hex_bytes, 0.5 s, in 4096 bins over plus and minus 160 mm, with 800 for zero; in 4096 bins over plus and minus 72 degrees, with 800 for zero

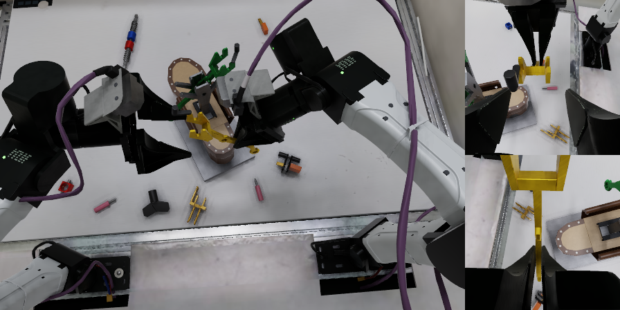R 1 593 237, -82 53 -23, -21 8 97, 6. L -89 518 222, 97 19 16, 18 -8 -98, 68. Camera 804, -1 94 33, 100 1 0

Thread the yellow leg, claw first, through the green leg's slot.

8007FA7FB8018007FBFFF80680289D800800800337
